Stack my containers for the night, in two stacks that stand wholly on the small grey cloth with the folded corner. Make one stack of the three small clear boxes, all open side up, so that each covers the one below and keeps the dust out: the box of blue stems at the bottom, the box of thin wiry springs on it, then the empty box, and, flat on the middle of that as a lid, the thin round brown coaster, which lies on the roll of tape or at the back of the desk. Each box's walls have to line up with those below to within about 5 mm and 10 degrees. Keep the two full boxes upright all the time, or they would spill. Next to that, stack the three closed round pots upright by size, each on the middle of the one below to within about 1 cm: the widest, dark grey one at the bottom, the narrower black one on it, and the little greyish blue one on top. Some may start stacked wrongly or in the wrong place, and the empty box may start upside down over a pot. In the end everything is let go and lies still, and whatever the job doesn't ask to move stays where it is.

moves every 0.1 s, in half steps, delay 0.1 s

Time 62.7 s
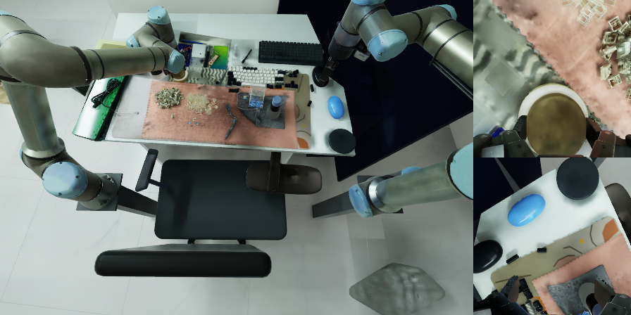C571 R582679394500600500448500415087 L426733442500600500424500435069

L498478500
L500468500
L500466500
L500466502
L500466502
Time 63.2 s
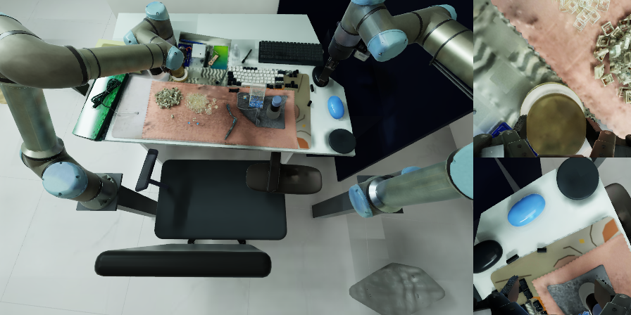C571 R582679394500600500448500415087 L425728442499600500424499435069

L500466502
L500466500
L500478502
L500490502
hold
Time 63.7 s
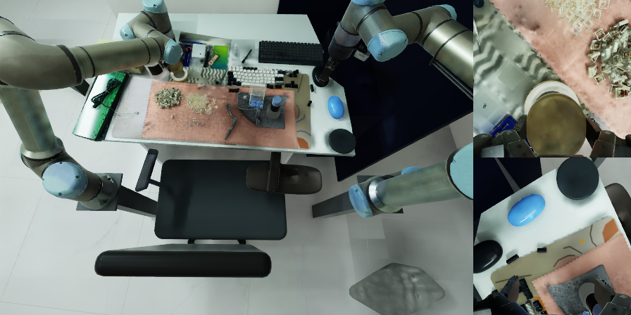C571 R582679394500600500448500415087 L425722442499600500424499435069

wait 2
L514494501500502500490
L556482501500510500490
L614466496500520500490
L671450485500530500490
L712436467500538500490
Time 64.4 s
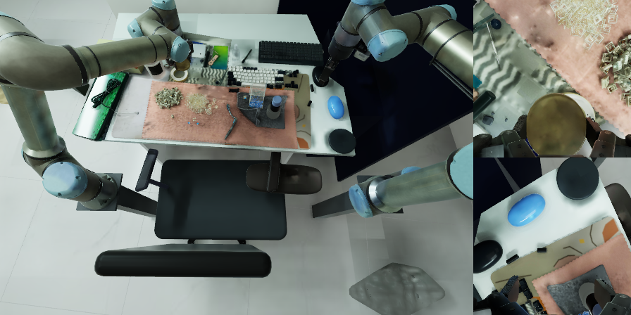C571 R582679394500600500448500415087 L443716442500600500418500443069

L739426444500544500490
L749420417500546500490
L744416390500546500490
L723420371500546500490
L695426366498542500490
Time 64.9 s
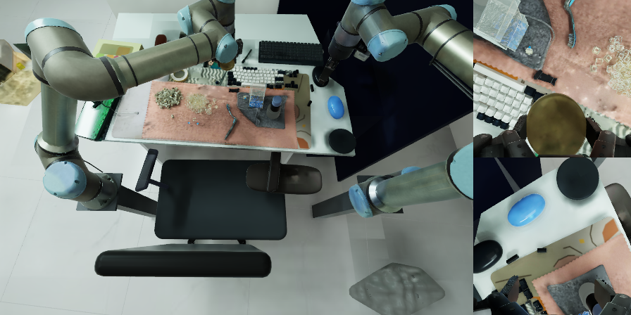C571 R582679394500600500448500415087 L498697422500600500403500476069

L659438372498536500490
L618454394500528500490
L570474429500518502490
L528490469500508502490
L506500492
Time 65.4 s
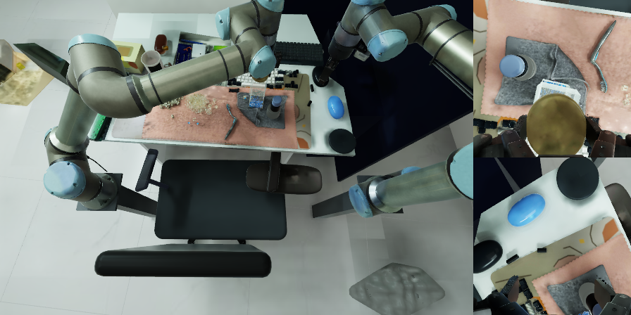C571 R582679394500600500448500415087 L523687402500600500400500495069

hold
hold
hold
L500510498
L500518498
L500524498
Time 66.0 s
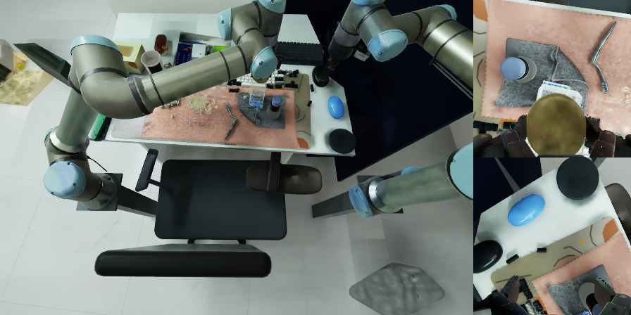C571 R582679394500600500448500415087 L522689401499600500400499495069

L500524498
L498524498
L498522498
L500514498
L500512498
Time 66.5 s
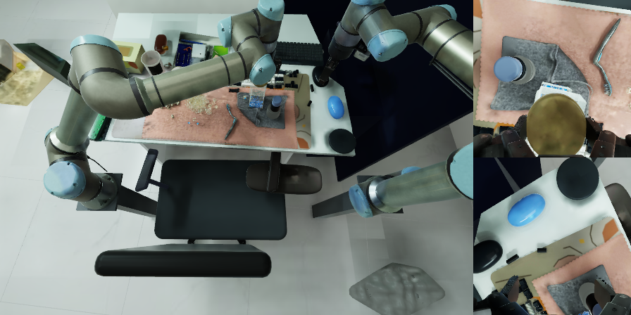C571 R582679394500600500448500415087 L522694401499600500400499496069

L500514498
L500516498
L500512500
L500510500
L498510500500500500519
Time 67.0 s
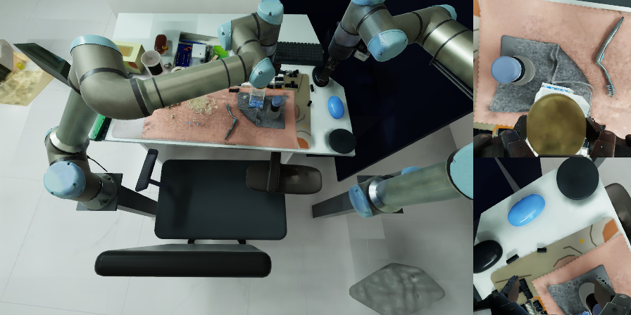C571 R582679394500600500448500415087 L522697401500600500400500496069

L500506500500500500519
L498504500500500500519
L500502500500500500512
L500492500
L500478500
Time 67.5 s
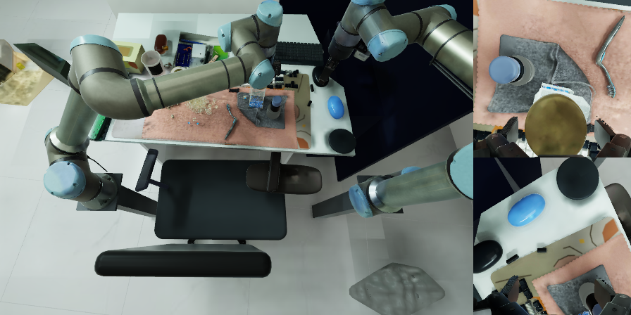C571 R582679394500600500448500415087 L522698401500600500400500496087

L500468500
L500466500
L500478500
L500490500
hold
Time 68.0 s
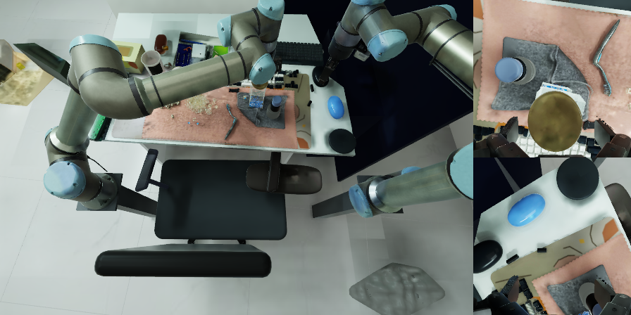C571 R582679394500600500448500415087 L522693401500600500400500496087

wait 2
L492494504
L467486510500494500500
L431474522500490500500
L392464530500484500500
L360456533500482500500
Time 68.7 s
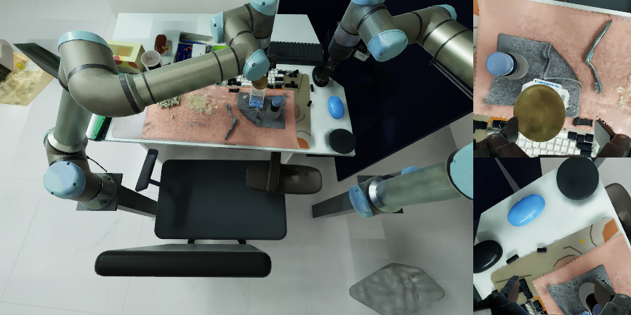C571 R582679394500600500448500415087 L512689404500600500400500491087

L330456527500478500500
L309458520500476500500
L291466509500474500500
L284478497500474500500
L283490481500474500500
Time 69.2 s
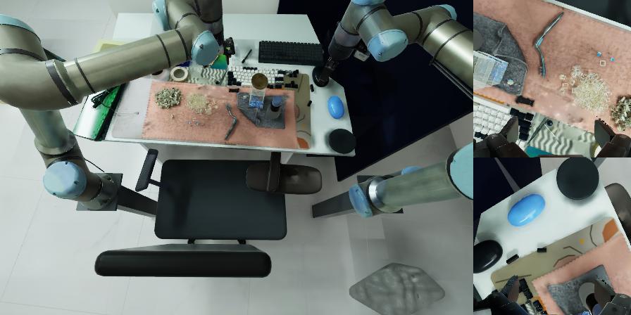C571 R582679394500600500448500415087 L468680407500600500404499472087

L293500469500476500500
L308510462500476500500
L330518459500480500500
L360522459500482500500
L396520465500488500500
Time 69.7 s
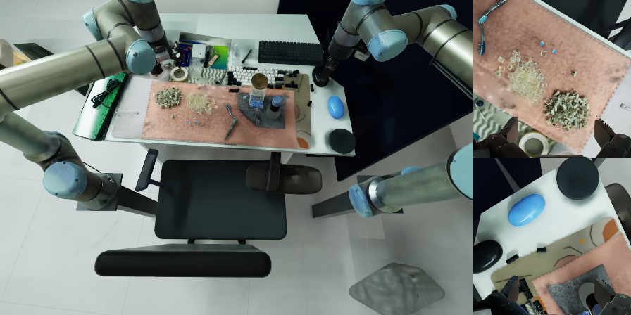C571 R582679394500600500448500415087 L425682399500600500410500456087

L435514477500492500500
L472506491
L492502498
hold
hold
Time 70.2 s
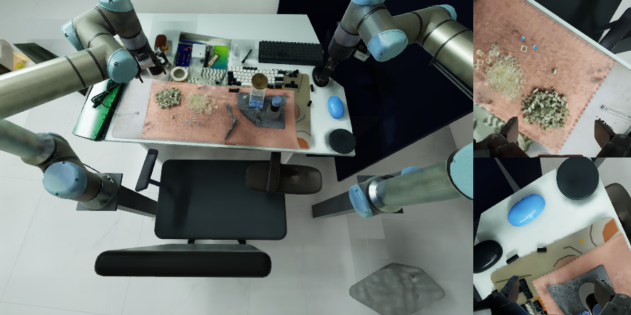C571 R582679394500600500448500415087 L417684396500600500412500453087

hold
hold
hold
hold
hold
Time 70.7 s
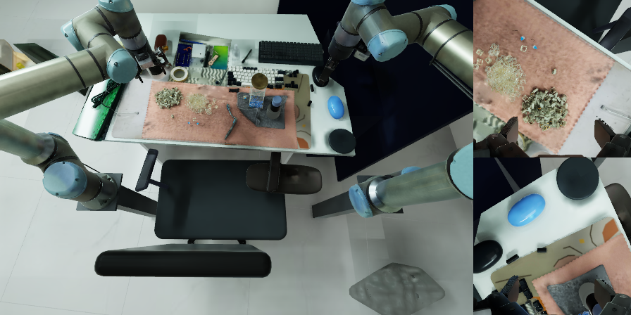C571 R582679394500600500448500415087 L417684396500600500412500453087

hold
hold
hold
hold
hold
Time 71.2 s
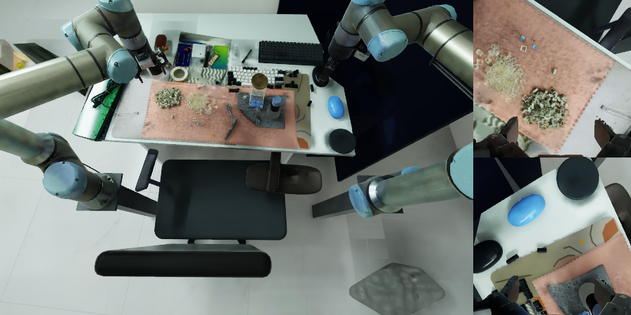C571 R582679394500600500448500415087 L417684396500600500412500453087

done
